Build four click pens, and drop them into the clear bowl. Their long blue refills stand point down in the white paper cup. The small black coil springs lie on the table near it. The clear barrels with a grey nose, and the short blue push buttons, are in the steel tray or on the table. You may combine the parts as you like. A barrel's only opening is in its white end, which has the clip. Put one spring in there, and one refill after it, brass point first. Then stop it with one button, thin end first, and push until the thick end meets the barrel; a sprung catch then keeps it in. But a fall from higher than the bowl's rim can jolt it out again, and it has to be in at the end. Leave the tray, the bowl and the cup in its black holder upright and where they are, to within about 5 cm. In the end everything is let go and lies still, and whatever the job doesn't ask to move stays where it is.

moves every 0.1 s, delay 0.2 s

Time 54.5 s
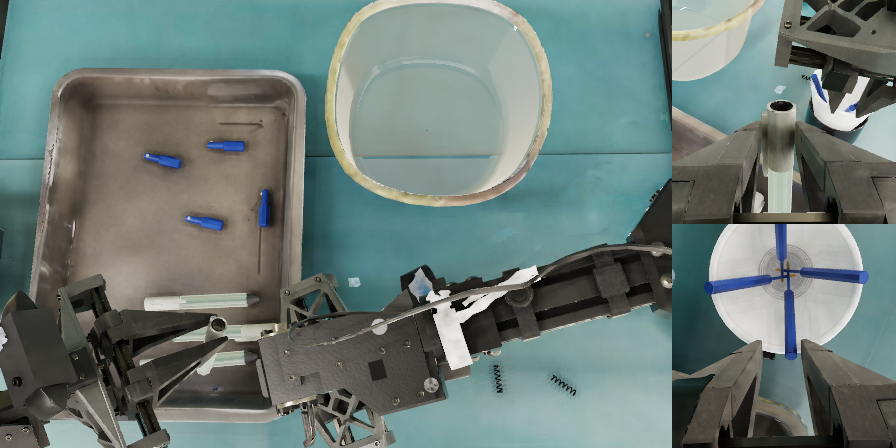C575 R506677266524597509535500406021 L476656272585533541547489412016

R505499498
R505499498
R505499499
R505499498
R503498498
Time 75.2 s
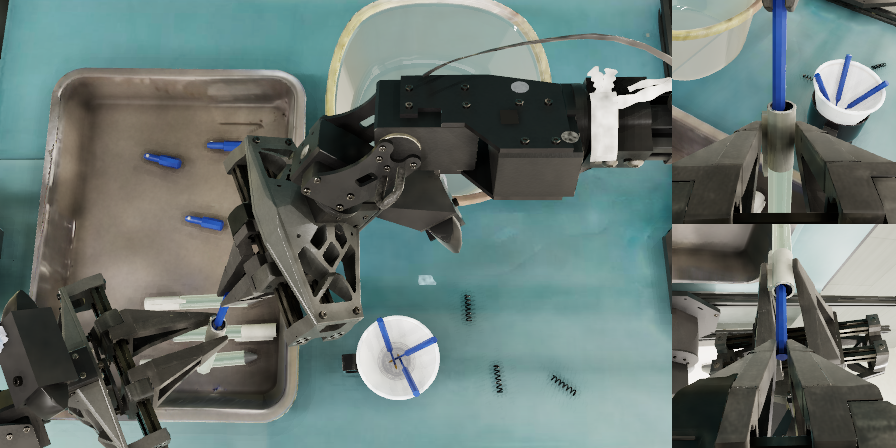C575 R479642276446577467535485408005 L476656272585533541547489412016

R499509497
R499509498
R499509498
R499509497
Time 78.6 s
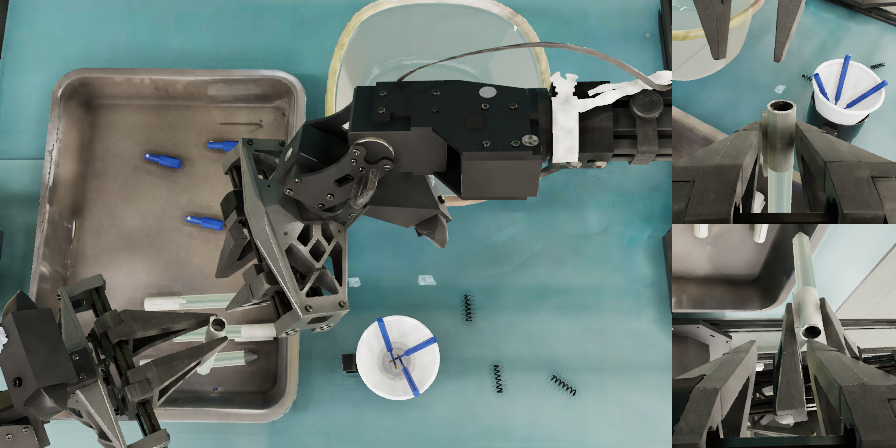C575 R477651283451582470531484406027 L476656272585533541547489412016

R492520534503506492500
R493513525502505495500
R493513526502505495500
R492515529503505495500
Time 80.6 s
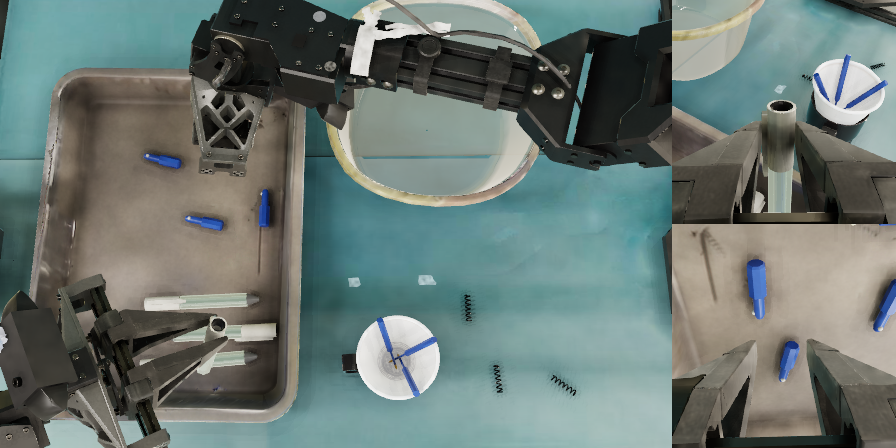C575 R467688330480598496500496400027 L476656272585533541547489412016

R498500508503502499500
R498500505
R498500503
R498500502502501500500
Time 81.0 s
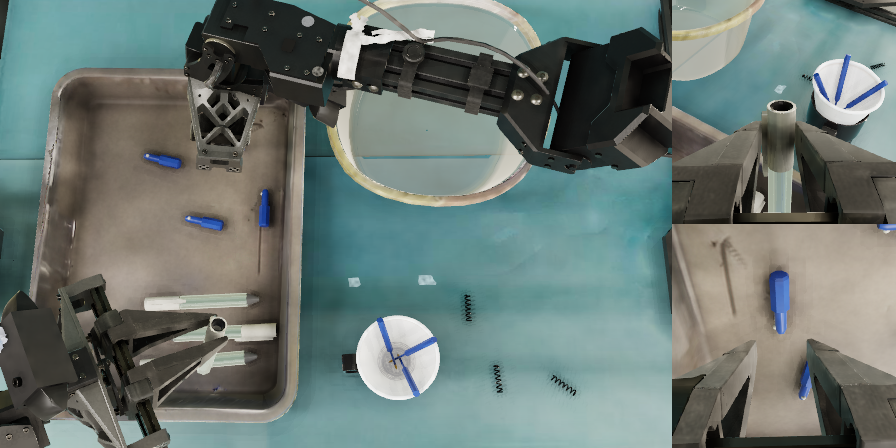C575 R467691332483598498498498400027 L476656272585533541547489412016

R498500502
R497499502502501500500
R497496502
R497493501
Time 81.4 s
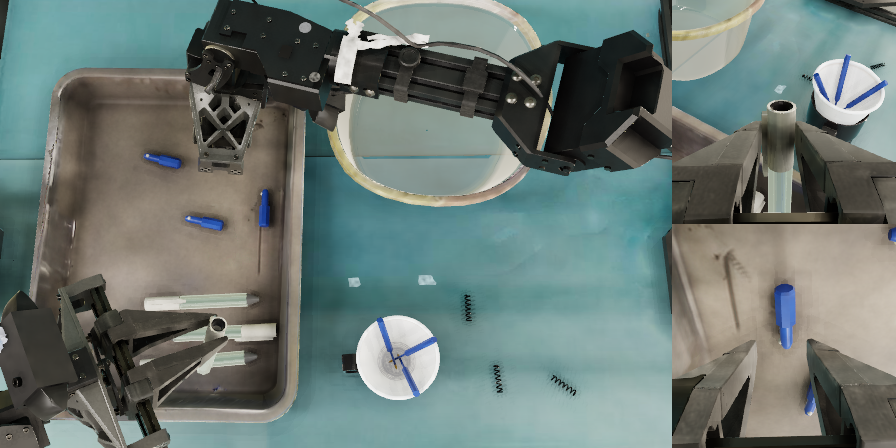C575 R467694333484599499497498400027 L476656272585533541547489412016

R498492500
R498491500
R498491500
R498491500
R498491499
R498492499
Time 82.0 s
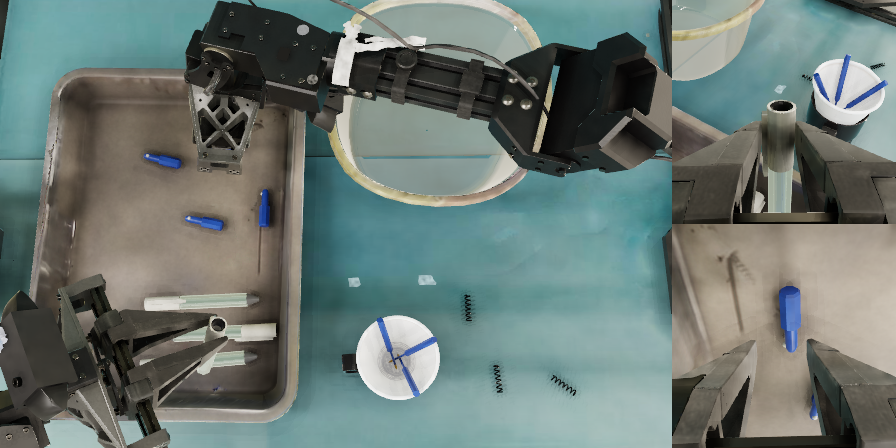C575 R467694333484599500497499400027 L476656272585533541547489412016

R498493498
R498493498
R498494499
R498494499
R499495499
R499497499
R499497500
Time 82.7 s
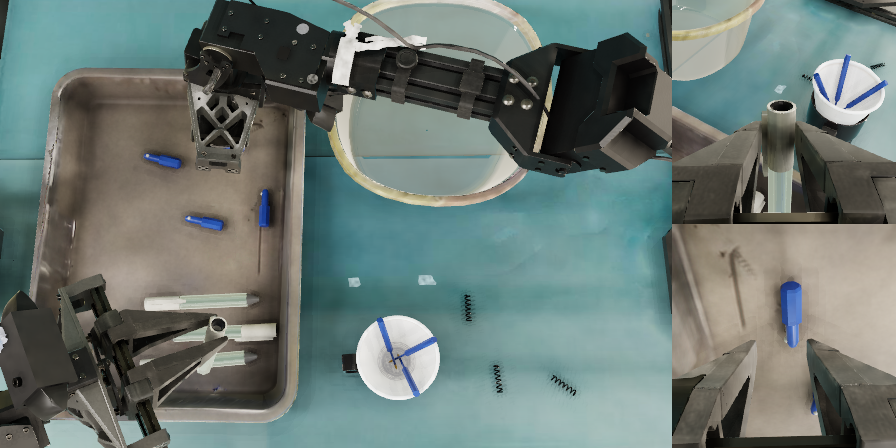C575 R467693333483599500497500400027 L476656272585533541547489412016

hold
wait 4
R504504499500499500500
R508508498
R514515498
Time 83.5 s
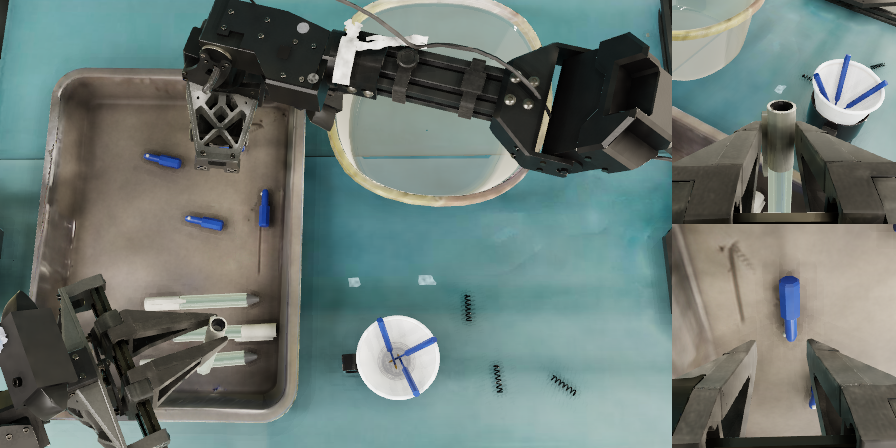C575 R467692333482598500497500400027 L476656272585533541547489412016

R516520497500498499500
R513520498
R510518500
R507516500
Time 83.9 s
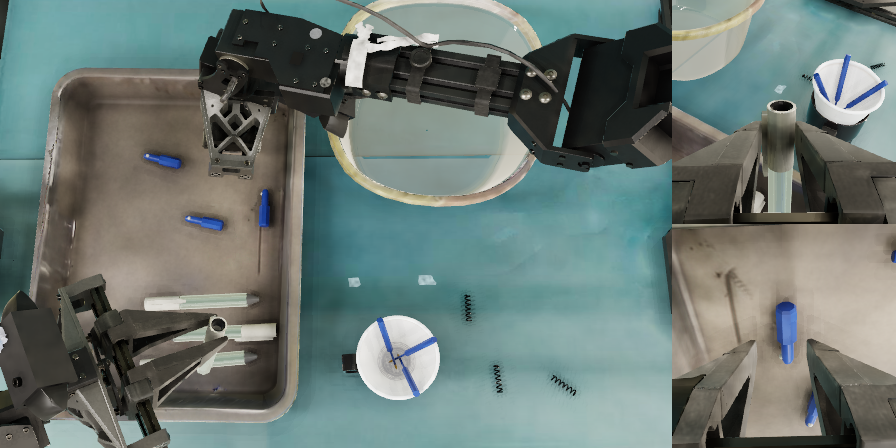C575 R470697332482598501498500400027 L476656272585533541547489412016

R505516500
R505512500
R506511500
R505510500
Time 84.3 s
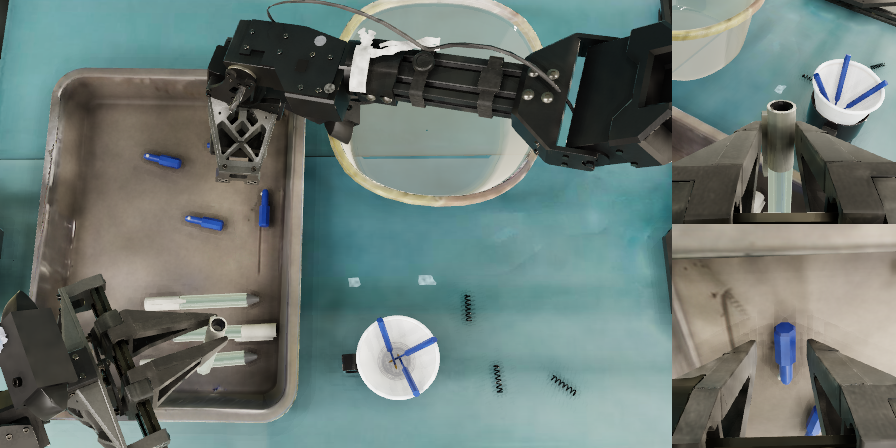C575 R471699332481598501498501400027 L476656272585533541547489412016

R505510500
R505509500
R505510501
R505508501
R504507501
R503506501
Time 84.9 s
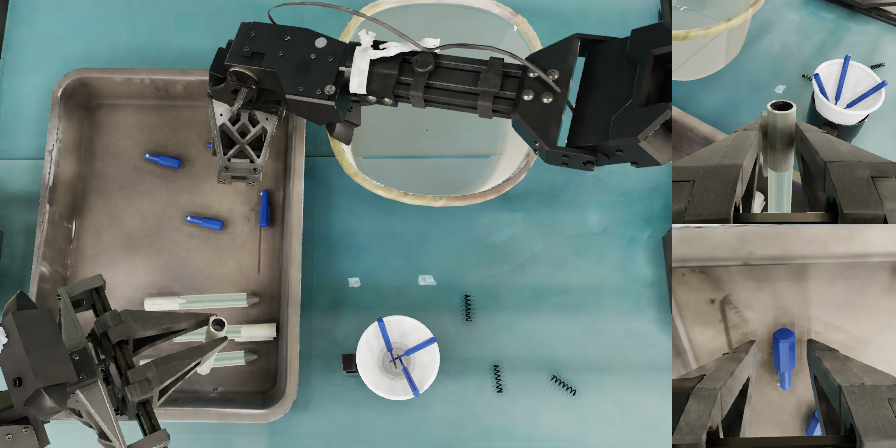C575 R471700332482598501499500400027 L476656272585533541547489412016

R502504502
R502504502
R502505501
R502504501500500499472
R501503501500500499472
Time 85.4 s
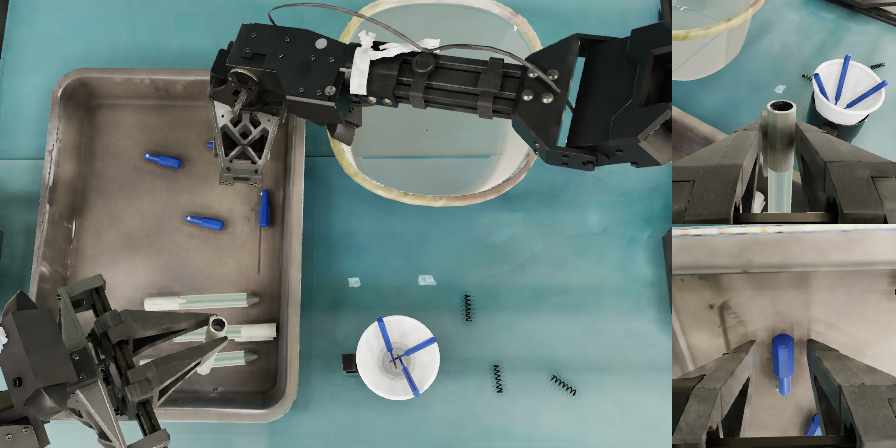C575 R471700332482598501499501400021 L476656272585533541547489412016

R501503499500500499485
R501504497500500499490
R501503497500500499490
R501503497500500499490
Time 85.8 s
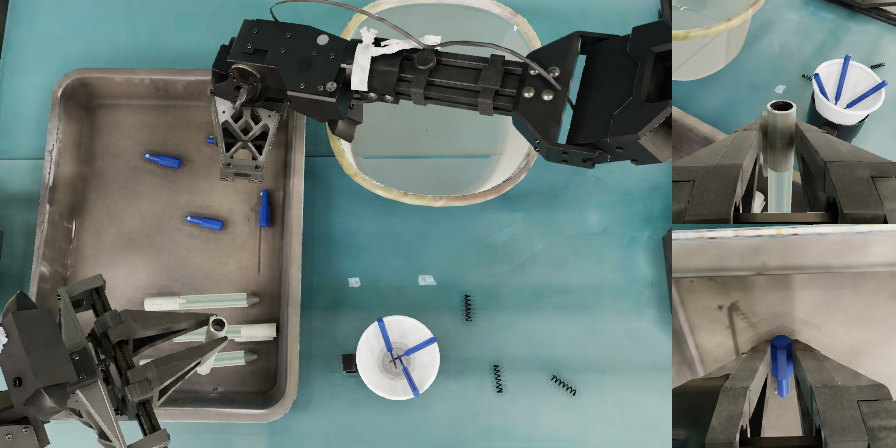C575 R472700333482598501498500400010 L476656272585533541547489412016

R501498497
R501493497
R500481497
R499469498
R495465499
R492463500501500504490
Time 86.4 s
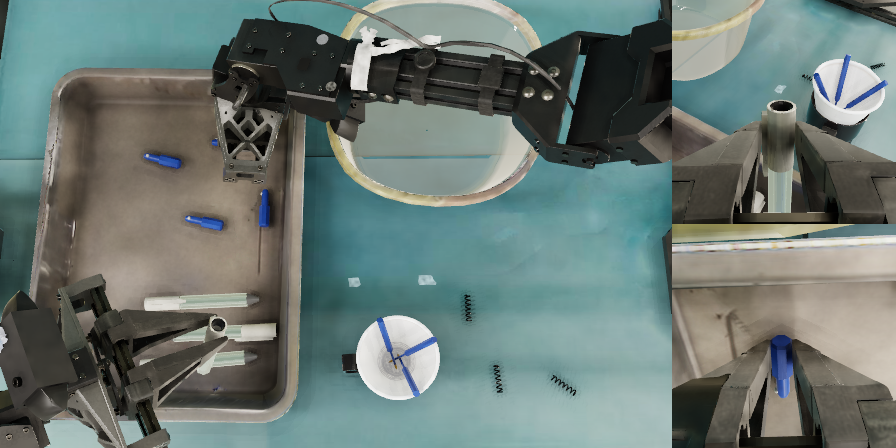C575 R474699332487599499499499400010 L476656272585533541547489412016

R490467500501500505490
R490471500501500506490
R490474501502500506490
R490475501502500506490
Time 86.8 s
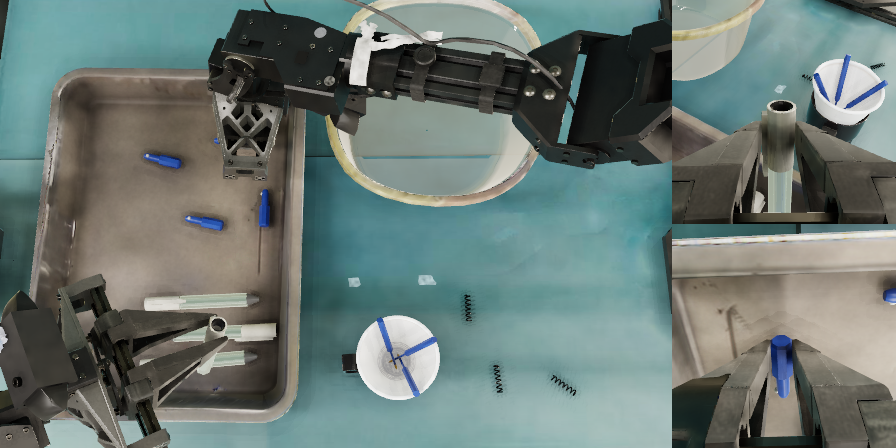C575 R474696332488599499499499400010 L476656272585533541547489412016

R491476501502500506490
R491475501502500506490
R493481501501500504490
R496489500
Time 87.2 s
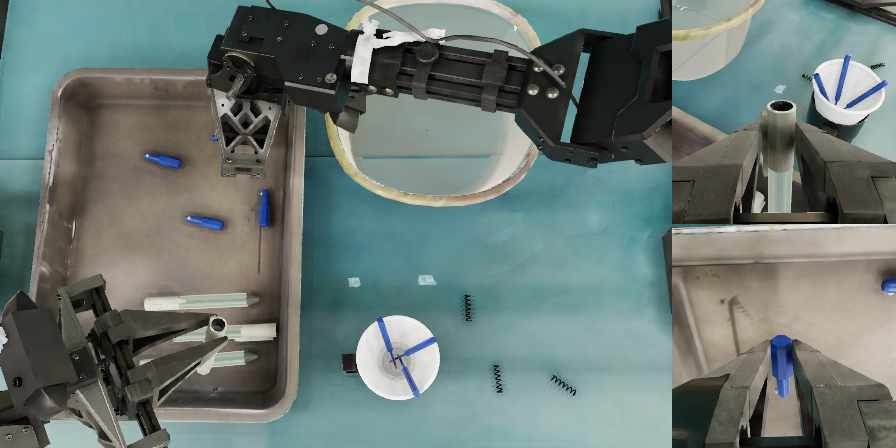C575 R473693332485599500499499400010 L476656272585533541547489412016

R498495500
R499497500
hold
hold
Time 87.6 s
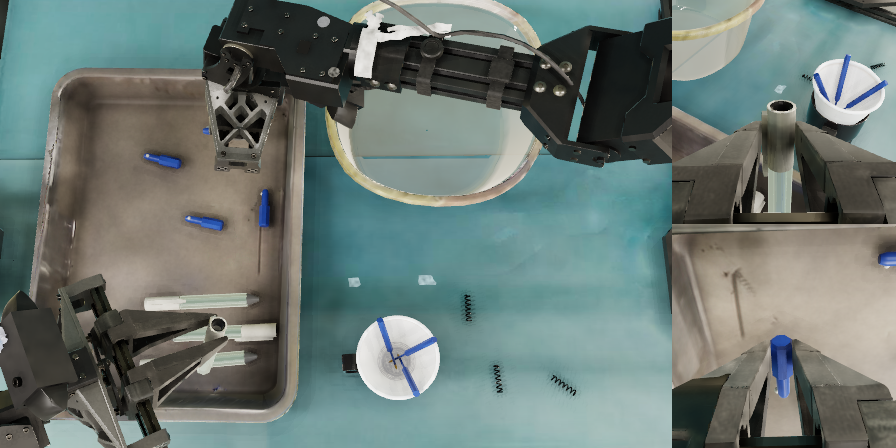C575 R472690332483599500499500400010 L476656272585533541547489412016

hold
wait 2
R501495494503497503490
R501489489506494505490
R503484481509489507490
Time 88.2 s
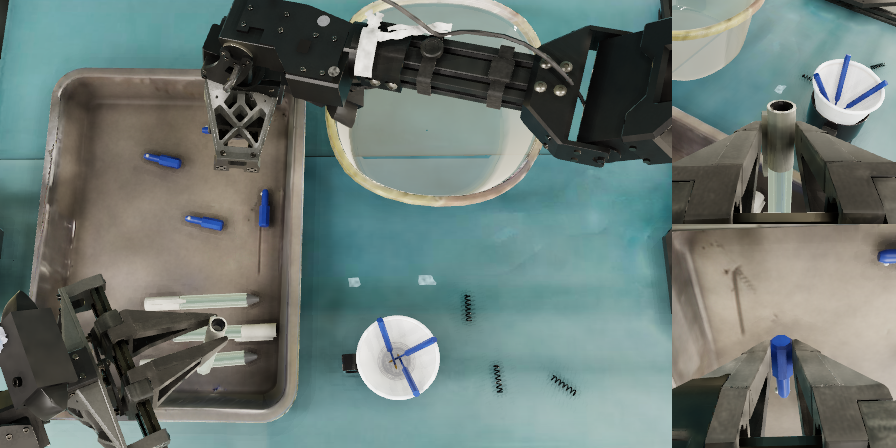C575 R472688331481598502500502400010 L476656272585533541547489412016

R505483476512485507490
R507483475514484507490
R507484477515484506490
R507487480515483505490
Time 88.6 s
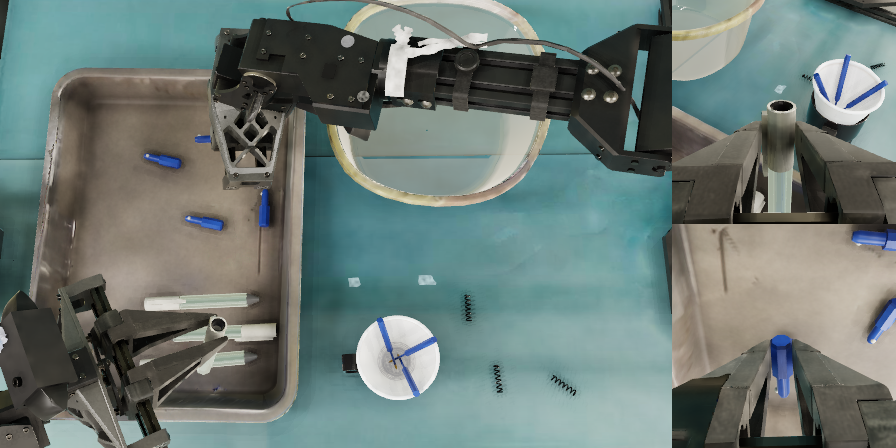C575 R472679323469594512515517403010 L476656272585533541547489412016

R507490482515483504490
R507491483515483503490
R507490483516482502490
R507492484517482500490
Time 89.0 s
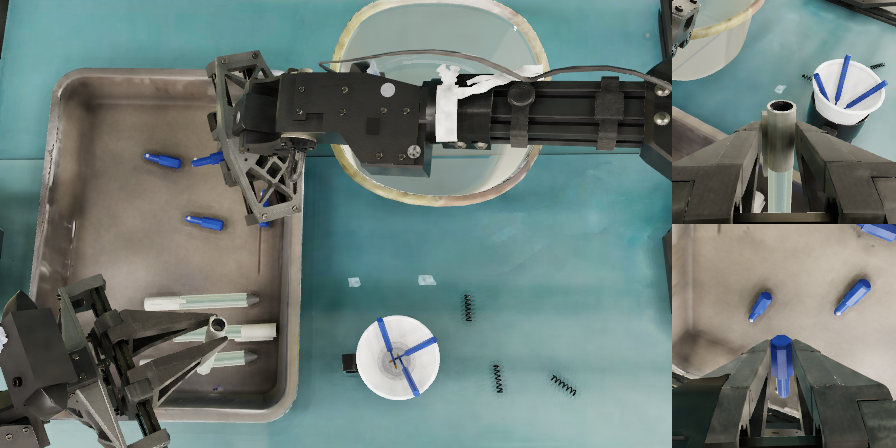C575 R472672317459589520529533410010 L476656272585533541547489412016

R506493484517483500490
R506494485517483499490
R505494486518483499490
R506496487519483498490
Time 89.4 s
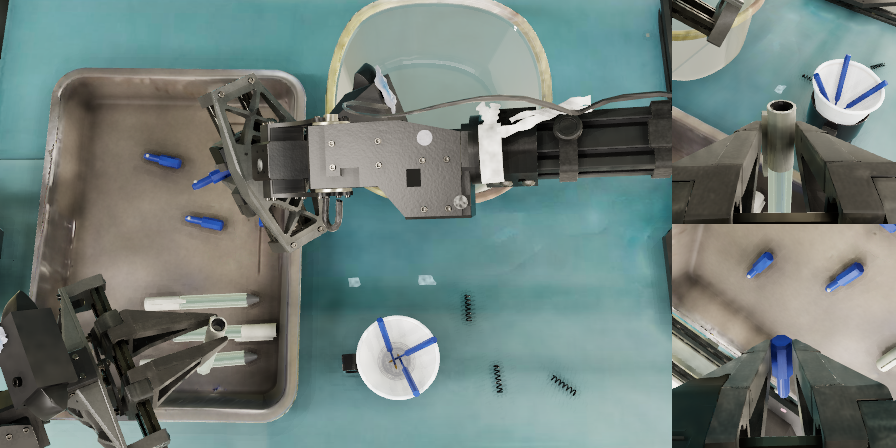C575 R474664310451582529546553428010 L476656272585533541547489412016

R506496486519483497490
R505496486519483497490
R505496486519484497490
R505496487520484496490
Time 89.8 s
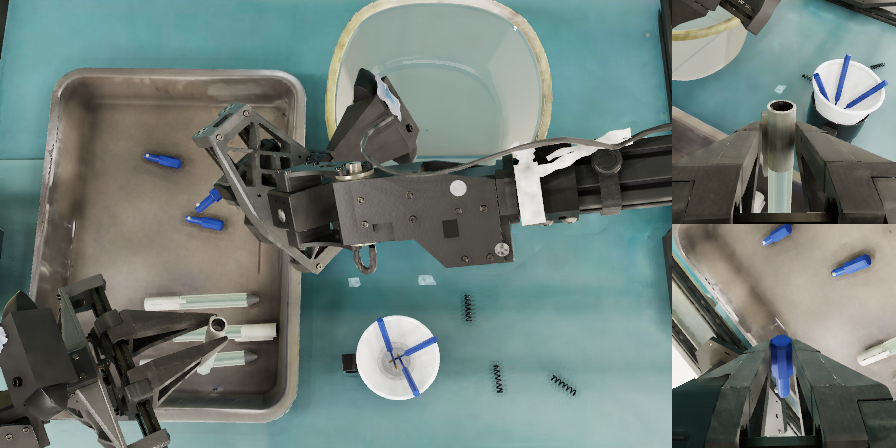C575 R474658304444575535557566450010 L476656272585533541547489412016

R505496486521485496490
R505497486521486495490
R505496486522486495490
R505495486523486495490
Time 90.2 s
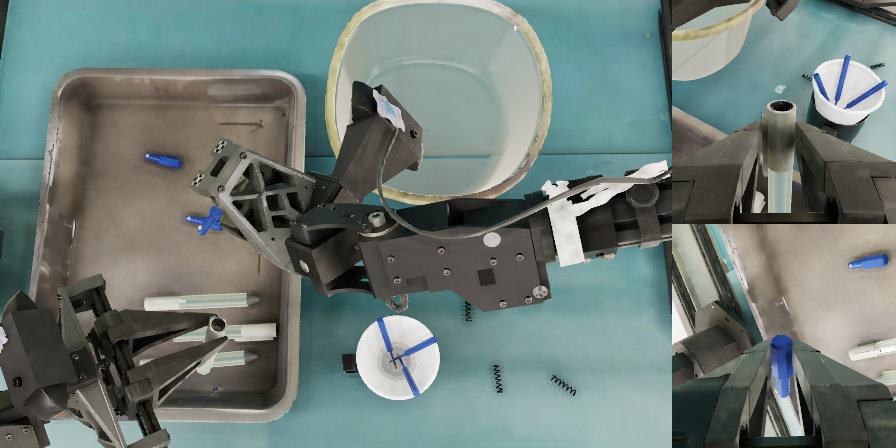C575 R475652298438567541563574476010 L476656272585533541547489412016

R504495486523487495490
R504494485524488495490
R504494484524489495490
R505491482524490495490
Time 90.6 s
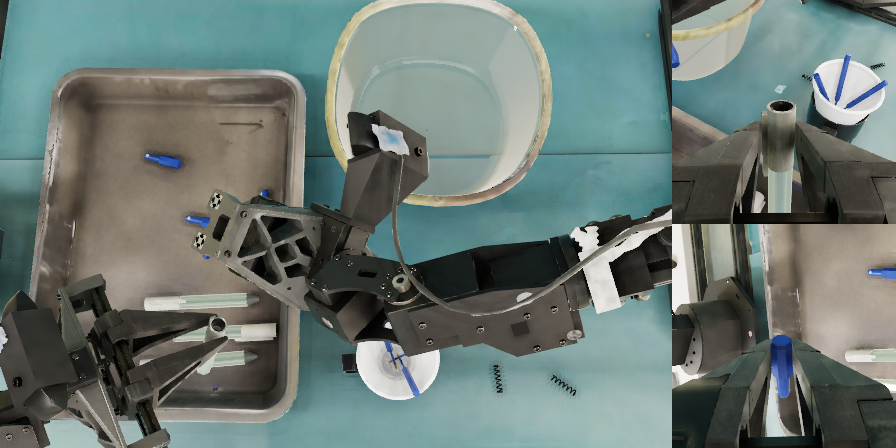C575 R476646293433558547566575501010 L476656272585533541547489412016

R504490482525491496490
R504488480526492497490
R504487479526493497490
R504487478526494497490
